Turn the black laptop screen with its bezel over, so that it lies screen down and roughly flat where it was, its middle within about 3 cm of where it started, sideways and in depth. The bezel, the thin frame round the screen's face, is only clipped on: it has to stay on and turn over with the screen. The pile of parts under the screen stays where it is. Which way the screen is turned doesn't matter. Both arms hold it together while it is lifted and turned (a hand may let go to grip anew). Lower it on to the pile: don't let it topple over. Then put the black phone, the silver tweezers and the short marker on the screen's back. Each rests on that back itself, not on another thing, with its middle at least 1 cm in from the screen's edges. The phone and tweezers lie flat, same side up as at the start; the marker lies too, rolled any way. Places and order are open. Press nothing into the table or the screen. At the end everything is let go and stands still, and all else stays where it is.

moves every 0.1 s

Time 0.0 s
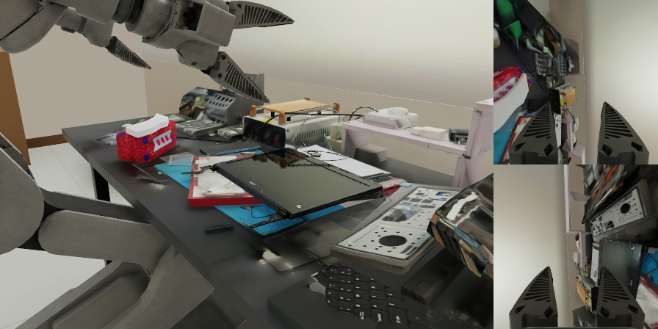C520 R511520414577534554471594482119e369529352 L436519516577534554528406519119e314531421

R498509500500501500495 L505504494505502505500
R496518500500503499494 L509508488509505510500
R494528499499504500489e476481476 L516514478516510516489e485502530
R493532498499504501492e481484469 L521520473522512521489e489505536
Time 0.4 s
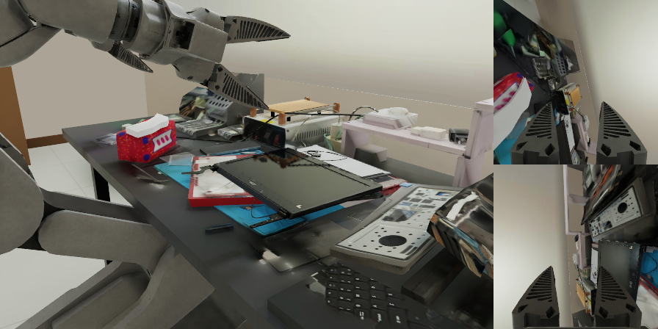C520 R510525415580532551472595484107e362524348 L441523511575538554545411500110e312532427

R493535498499503500487 L526525467526517525487
R492536499499503500491 L528526464528520526492
R492538500499502500487e491489481 L528525464531522524487e506507536
R493538499499502500491e497493478 L528526465531523523491e509506533
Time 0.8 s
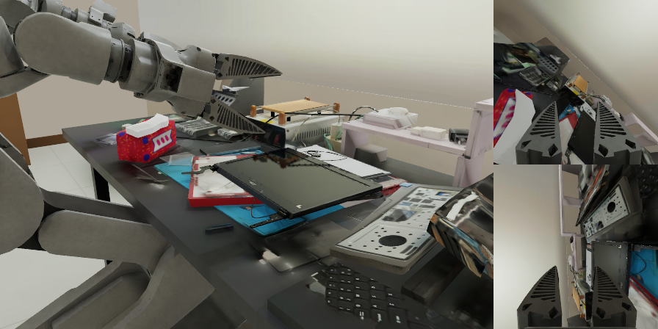C520 R507538416582531548473595485087e357519341 L451533497575543550566442452092e312534443

R493539500498501500486 L527528464531524521488
R494538501499501500490 L526526467532524519492
R495538502499500499485 L525527466533525517488e511497550
R495537502499499499490e505503489 L525526469534525515492e516495550
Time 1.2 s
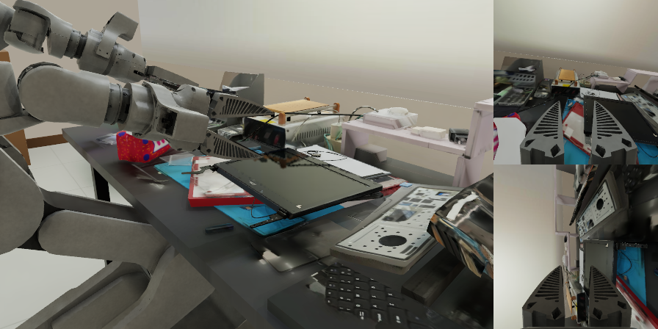C520 R505553417583530548474595484066e357518338 L462544482580541543551489415075e317534463

R495536502499499499487e508505488 L524529468534525514488
R496533504500498499492 L523527472536525512492
R497531504500498500488 L522526475538524509489
R499529502499498499492 L523525478539524507493
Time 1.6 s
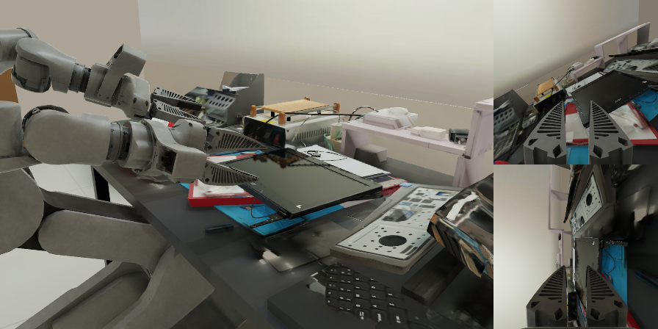C520 R504566418582530549476596482048e359520335 L471557466588535532516541410058e328529485

R499525503500497499491 L523523481539523505489
R499523504500497499494 L524521484539522502492
R499519504500497499493 L524521484539521500489
R499516503500497500500 L525520484540520498493
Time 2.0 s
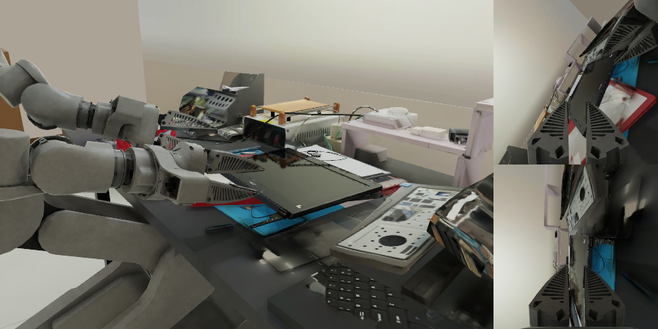C520 R503575419580529552478596481037e362522334 L478568454595524518489583446043e345524497

R500510503 L523517486535518496492
R500506502 L521514488531515496495
R500503501 L516509490522511496495
L513506495515507497500
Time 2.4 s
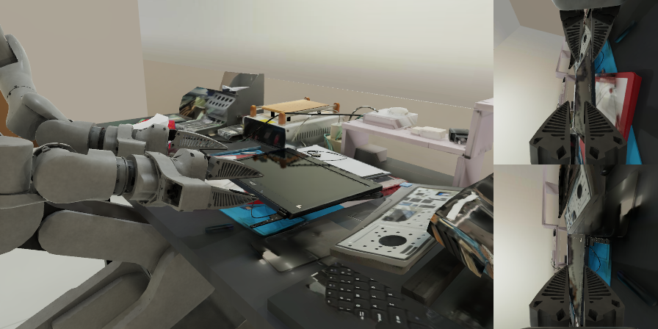C520 R503577419580529553478596481036e363523334 L484575449599515506486598484034e356523499

L507502497508503498500
L503500499
hold
hold
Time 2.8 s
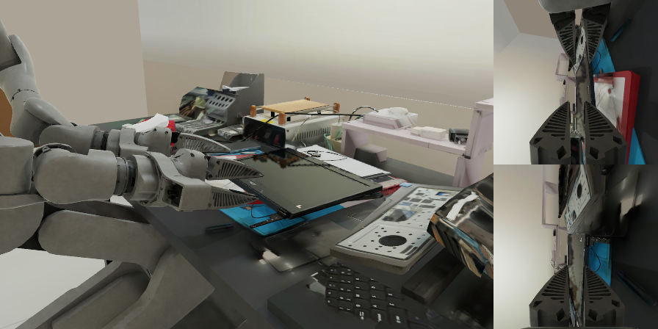C520 R503577420580529553478596481036e364523334 L485575448599514505487598488034e358523499

hold
R503509501
R506518502
R506517503
R506512504500499500500 L500500499
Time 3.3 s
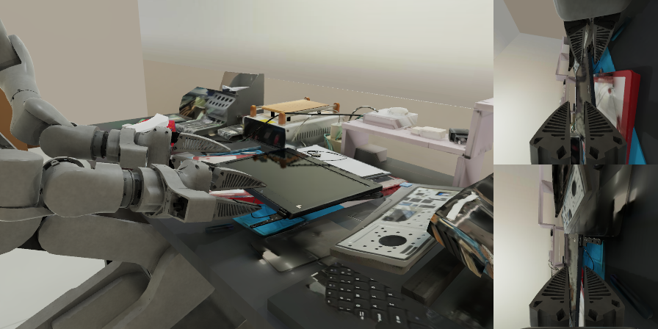C520 R505583420579529554478596481036e366526336 L485575448599514505487599489034e358523499

R510507507
R514504510
R516502511
R516502511
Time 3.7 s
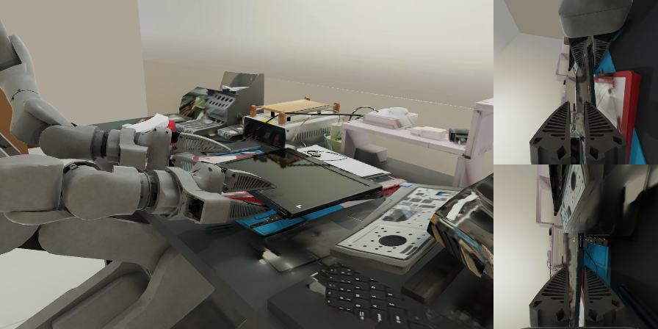C520 R510585424579529554479596481036e371529338 L485575448599513505487599489034e358523499

R509494507501500498494 L500501499
R504486503503500497494
R501482501504500496493
R501480501504500496495
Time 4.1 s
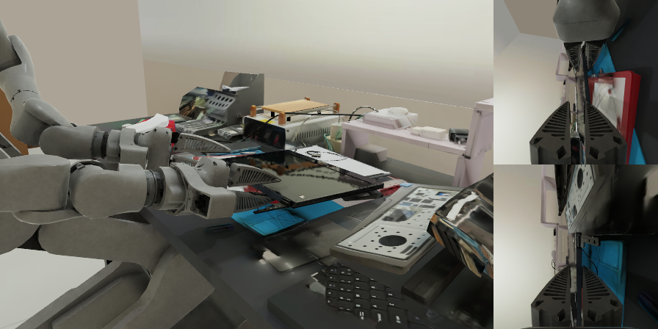C520 R512580425580523555482597484026e372530339 L486575447599513505487599489034e359523498

R500481501503500497493 L507502500
R500480501504500497495 L514503500
R500487501503500497500 L532504501
R500495500 L547506501
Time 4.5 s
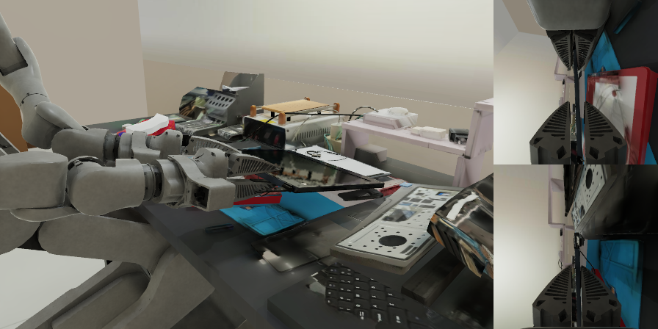C520 R512574426581518556486598488021e371530339 L494577449599514506487599489034e363524497

L540503499
L526501497
L513501498499501501474
L506499499499501501474
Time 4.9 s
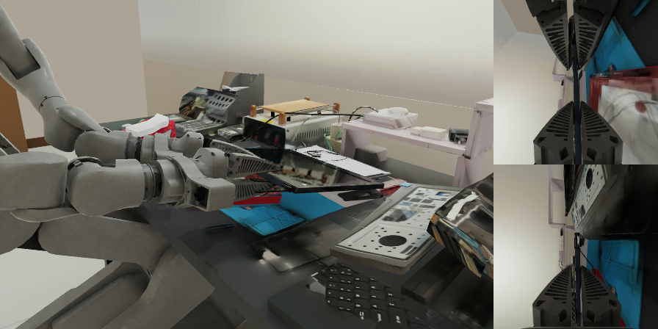C520 R512574426581518556486598489020e371530339 L502578449599514505487599489015e370524495

R505503503 L503498499499500500492
R511506507 L502499499499500500493
R511505507 L502499499499500500493
R507504504 L502499499499500500493
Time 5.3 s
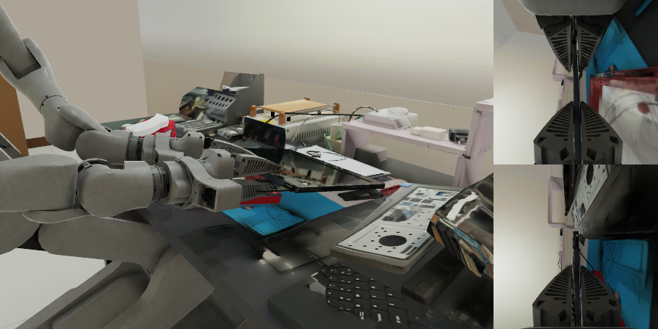C520 R515575428581517556487598489020e374532341 L503578449599514506486598489015e370524495

R503503502499500501480 L501499499
R502502500499500501480
R501501500500500500488
R501501500500500500488
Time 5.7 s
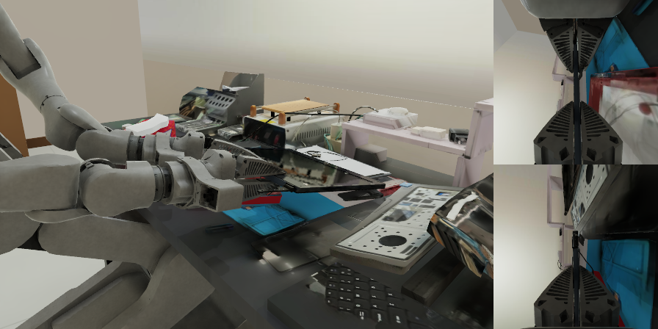C520 R515576428581518556486598488013e374532341 L503578449599514506486598488015e370524495

R501501500500500500488
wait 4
R501492500497500498490 L501493499498500498490
R502483500495500496490 L502486499496500496490
R503469501493499494490 L503475499493500492490
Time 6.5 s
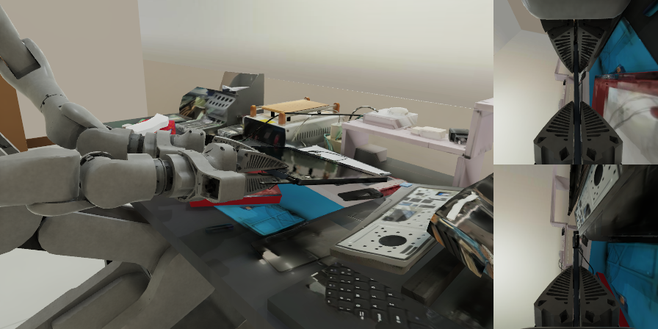C520 R516571428581518556490598483013e374532340 L504575449599511505490598484015e369524495

R503461501492499492490 L503470499491499491490
R503456502490499490490 L503467500490499490490
R502455503489500490490 L504467500489499489490
R502454505488500490490 L505467501487500489490
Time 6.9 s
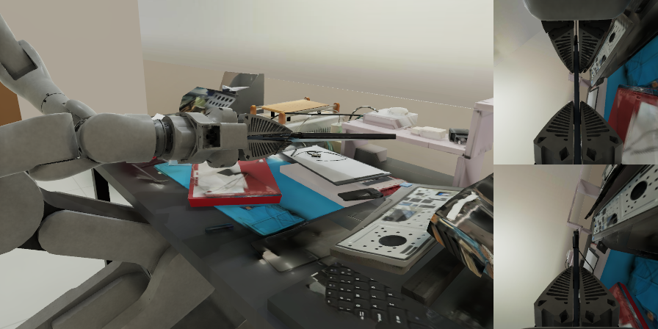C520 R518554430583515554503595468013e374531338 L506562449600498506504595468015e367525494

R503455506487500490490 L506469501486500489490
R503456508486500489490 L507469503486500489490
R503456510485500489490 L508470504486500489490
R503458512484500490490 L508471505485500489490
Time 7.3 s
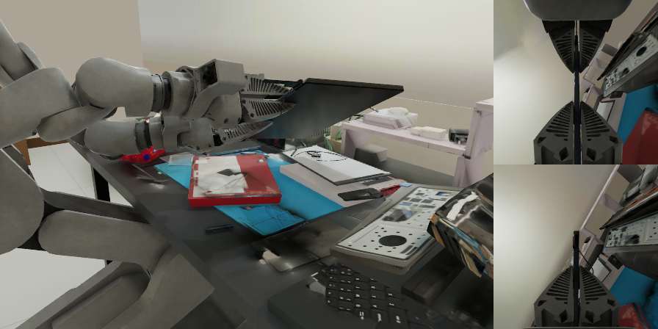C520 R519537433585515550516584448013e378533337 L509551449599485507516584448015e366526493

R503460514484500490490 L509473505483500489490
R503463517483500490490 L509475507482500489490
R502465519482500490490 L509477507482500489490e502511483
R502469521481501490490 L509480508481500490490e502512480
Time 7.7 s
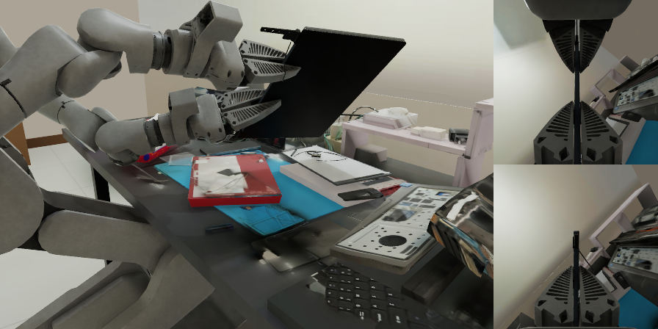C520 R520523439588515545526565428013e387538341 L512542452596473512527565429015e368529488

R502474522480501491490 L508486508480501491490
R502478525479500491490 L508488508479501491490
R502480526479500491490e520506544 L509488509479501491490e509510476
R502485527479501492490e513502550 L508492510478501492490e507511474
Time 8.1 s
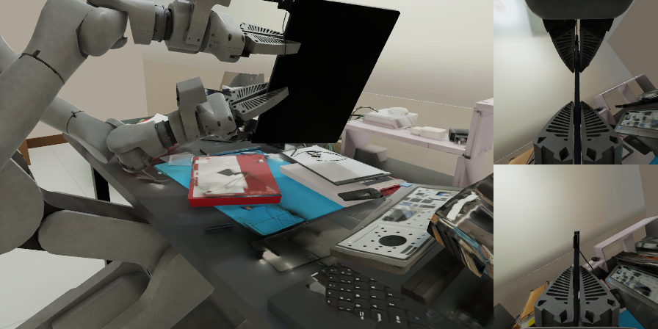C520 R521515449591516539531537412013e399542354 L516538455592467519531537412015e371533480

R500495528478501495490 L505499510478500493490
R501498530478501495490 L505500510478500494490
R501499531478500494490e515493545 L505500512478500494490
R501503531478500495490e508490544 L504503512478500495490e505506476
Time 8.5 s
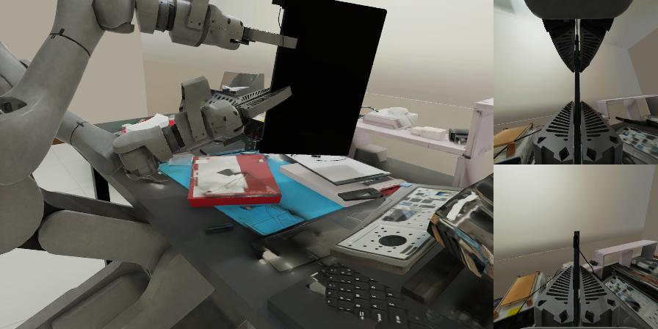C520 R521515461592520532532505405013e405540372 L518539460590468529533505406015e375535471

R500508531478500497490 L503505512478500495490e503506476
R499512530479500497490 L501508512479499496490
R500511528481500497490 L502506512482499497490
R500509521485500498490e497487527 L501504510486500498514
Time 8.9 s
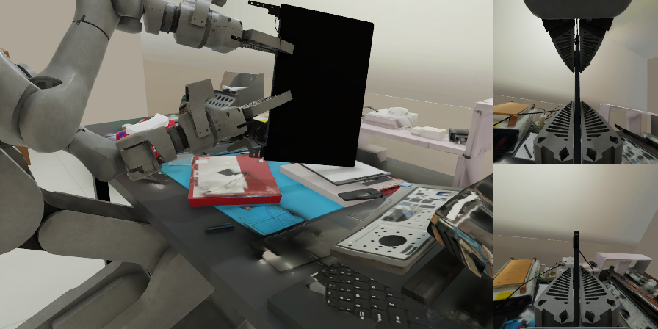C520 R521520473593525527532478408013e410536385 L518543465588474539533477408015e376536465

R499507515489500499490e491488521 L500502507490500498510
R498506507494500500490 L500502503495500499507
R498502504 L501503500
R499500502 L501503499
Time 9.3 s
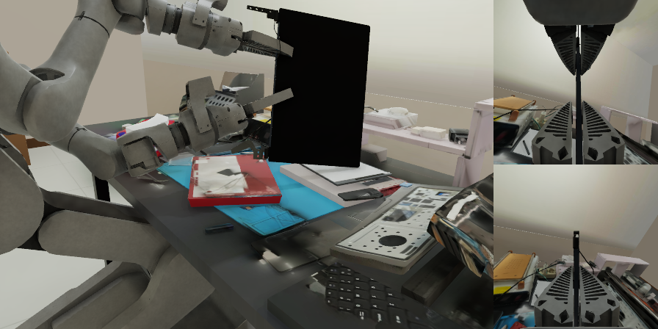C520 R521522475593526524532471410012e408533390 L518543467588474541533471410024e377537464

R499500502 L501503499
L501503499
L501503499
L500503499
L500502499
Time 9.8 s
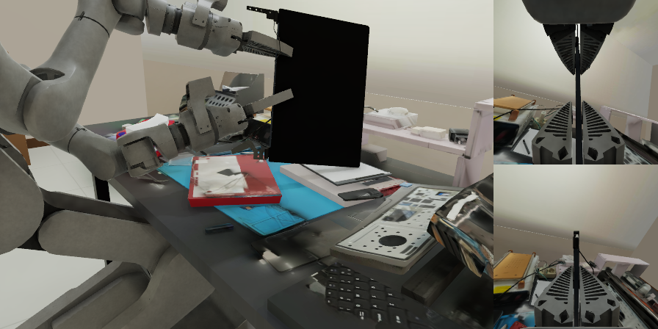C520 R521522476593526524532471410012e408533390 L518543467588475540533471410024e376537464

hold
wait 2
L494497499500499499512
L488492498501499498512
L478485497501499496509
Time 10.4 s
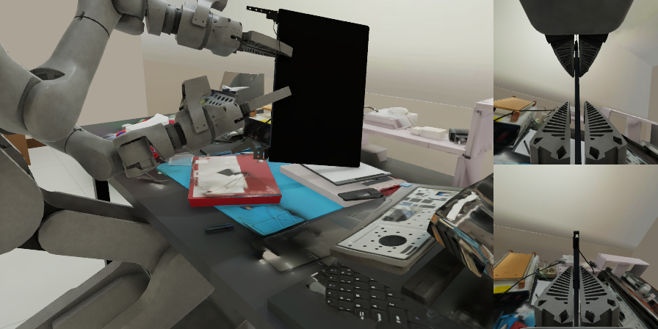C520 R521522476593526524532470410012e408533390 L515541466587473541533471410035e374537464

L471482497502498495500
L468481497502498495506
L467480497501498495505
L474503512500505502500e460503518
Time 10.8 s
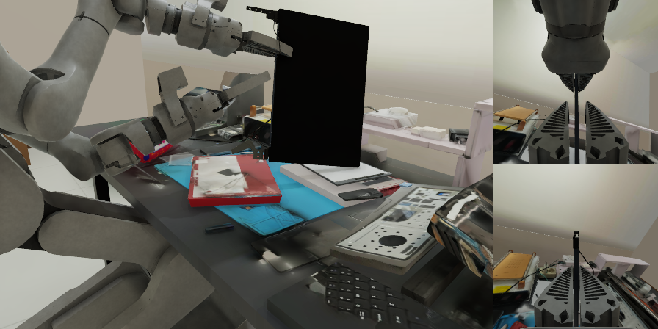C520 R520522476593526525532470410012e408533390 L504534465585467541531470410041e364538468

L482528527500512509500e453495539
L488526540501515515500
L494512548502516518500
L502489546503515519500
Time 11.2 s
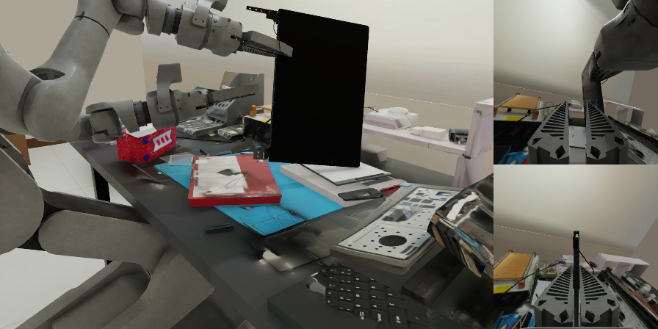C520 R520522476593526525532470410012e408533390 L501542483597488523519473406041e346528490

L509472544503513519500
L514459536502511519500
L517455531502509519500
L519450524502506518500
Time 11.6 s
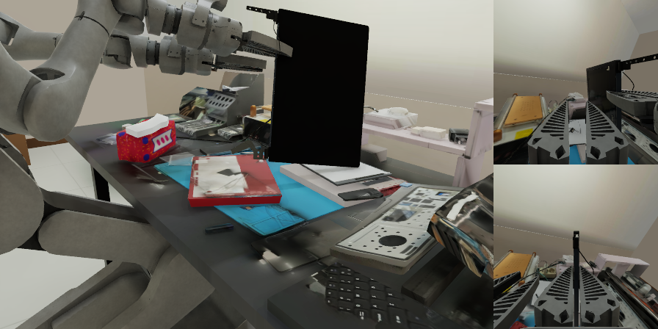C520 R520522476593526525532470410012e408533390 L507529497598517508513474404041e342503513

L521448523502504517500e523456525
L523445516501503517500e538463519
L524446511499502518500
L526442503498501518500
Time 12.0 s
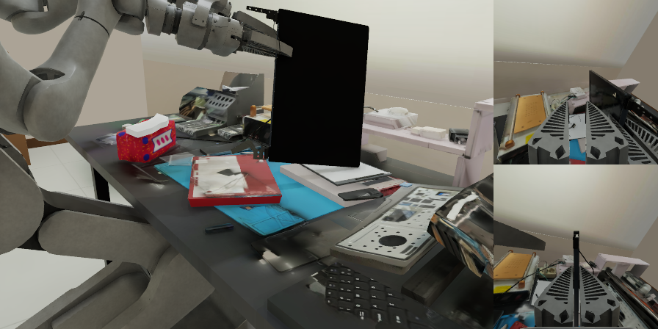C520 R520522476593526525532470410012e408533390 L514513502589545503516474405041e359486520

L527441498498500519500
L526446486497499519500
L525450479495498518500
L521462475495498514500
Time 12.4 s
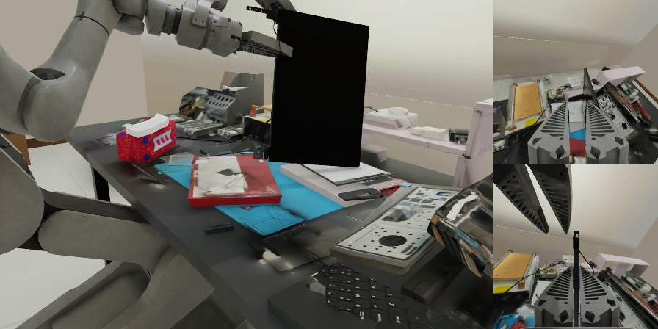C520 R520522476593526525532470410012e408533390 L522502493570571497525471407041e387462517

L518463484497496510500
L513471487498496507500
L511477486498497505500
L515497493499498503500
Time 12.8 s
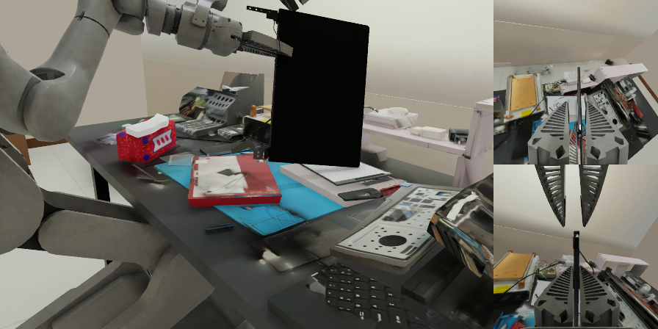C520 R521522476593526524532470410012e408533390 L527496486562579496532470410041e397441509

L520511500e514488485
L523526499e515494485
L528524501
L525523500
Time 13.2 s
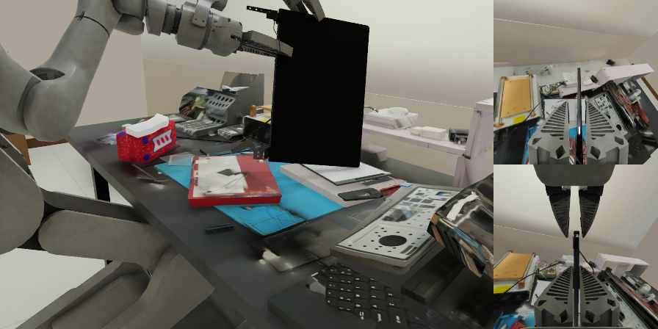C520 R521522476593526524532470410012e408533390 L537505486562579496532470410041e404439503

L520524498
L512516498501500500479
L505509499501500500479
L502504501500500500479e501494497
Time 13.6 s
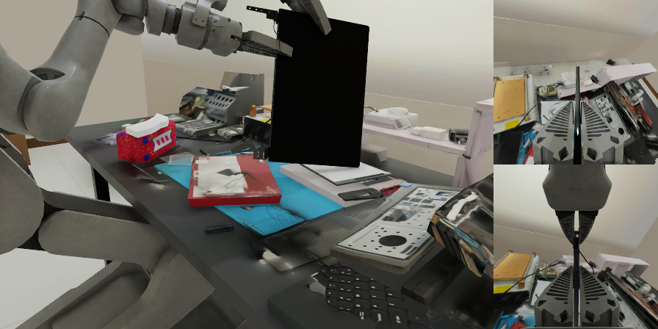C520 R521522476593526524532470410012e408533390 L541511485561579496532470410017e408441499

L501502503500500500489e500492497
L500500500
L500500500
L500500501
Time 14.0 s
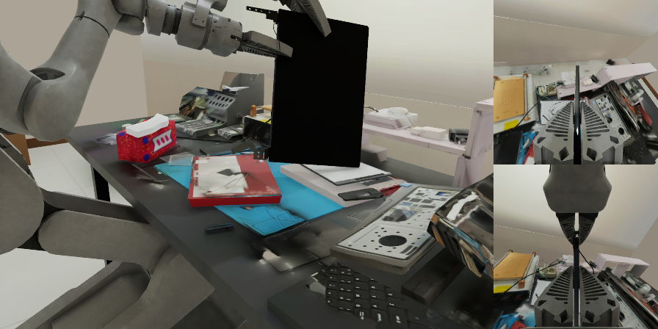C520 R520522476593526524532470410012e408533390 L541511485562579496532470410016e408439499

L499500501500500500514
hold
L500500501500500501496
L500500501500500501488
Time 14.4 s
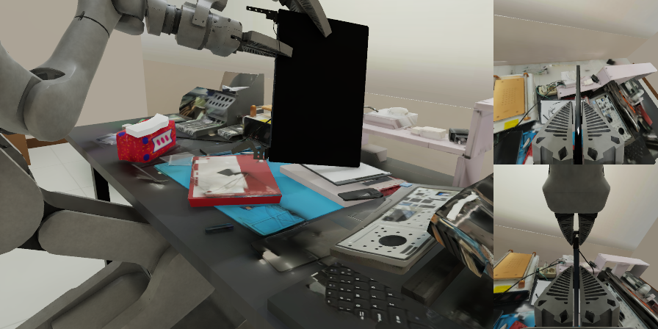C520 R520522476593526524532470410012e408533390 L541512485561579496532470410019e408440499

L500499500500500500494e500502501
hold
hold
hold
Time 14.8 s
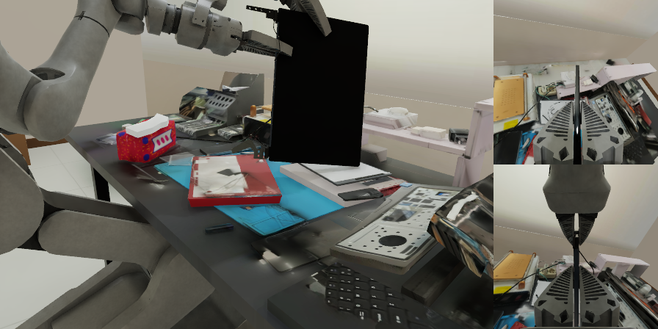C520 R520522476593526525532471410012e408534390 L541511485561579496532470410017e407440500

hold
R500503497497501497490 L499502499497501497492
R501505496494502495490 L499503497494503495492
R501509493490503492490 L498507496489502492493
R501512491487503490490e493503493 L497509496486502490490
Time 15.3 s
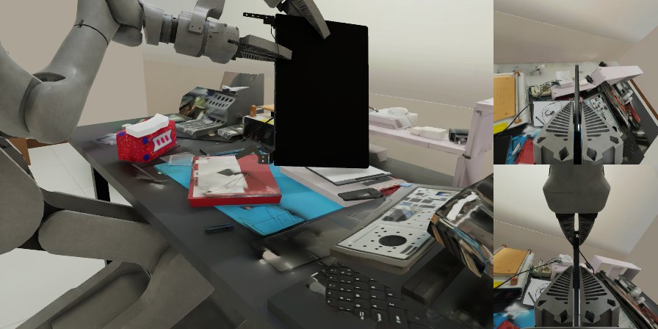C520 R520524474596520519526459413012e409535387 L540513483568572486526459413016e401446507

R499517490483501489490e493506487 L494516498483500489490
R494523489481499490490 L489523499481498490490
R492526487480497490490 L486529499480496491490
R491527486480495491490 L484531499480494491490
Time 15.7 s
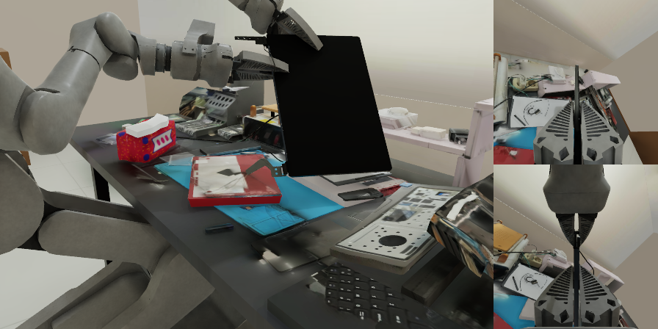C520 R518533470598510518520435427012e409538379 L536522482578556471520434427016e388462517

R490528486481493492490e503512464 L481533500480492492490
R489528486481491493490e503511460 L479534500481490493490
R486531485482490494490 L476537499482489495490e461548504
R486530485483490494490 L475538498482489495490e463547500
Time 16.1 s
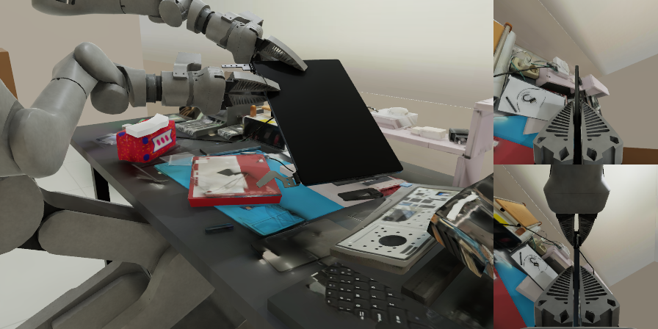C520 R513543465596506529521417449012e413543362 L528535482586540470521417449016e373479521

R485532485483488495490 L473541497483487494490
R485531485484487495490 L471539497484486495490
R485529484485487494490e520495448 L470537496485486495490
R485528485485486494490e519491449 L469537495485486495490
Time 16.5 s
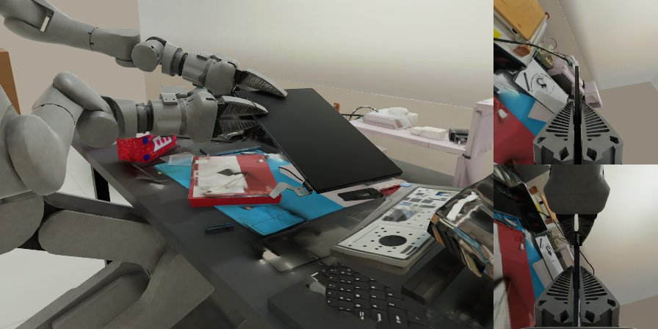C520 R506555460589507545521406472012e422542342 L516550481594528480522406473016e360495518

R484530485486485495490 L468538494486485495490
R484531485486485495490 L467538493487484495490
R484529485487485494490 L466537492487484494490e477545473
R484528487488484495490 L466535492488483494490e478546468
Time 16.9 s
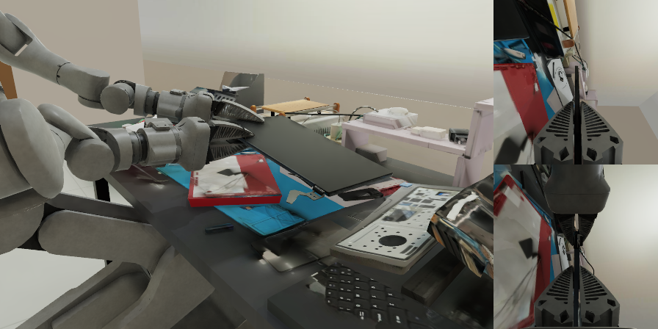C520 R498568454578511562518402494012e431535324 L503566478598519497518402495016e352511509

R486526488489485495490 L469533492490484495490
R488522489491487495490e512479471 L473527492492486496490
R492516492493490496490e506484479 L479519493494490496490
R493514492495492498490 L483516493495492497490
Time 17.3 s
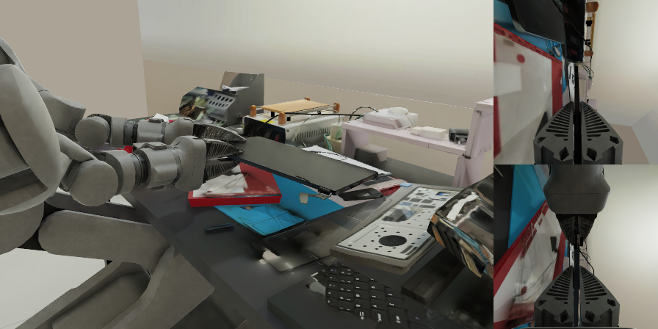C520 R492575451567514573513401508012e436527314 L493576476598514513513401508016e347523499

R498508495497496499490 L491508496497496499490
R501504497 L497502498
R501502498
R501502498
R501502498
R501502498
R501502498
R502502498
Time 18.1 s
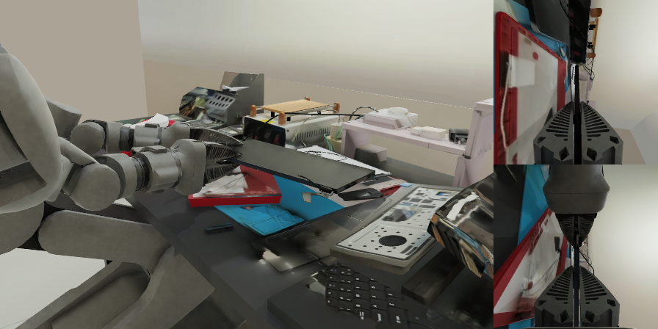C520 R492576451565515575512401509012e437526312 L492578475598513515512401510016e346525497

R502502498 L499499500500500499514
R501502498 L499499500500500499508
R501502498 L486497497500500500508
R501501498 L472496496
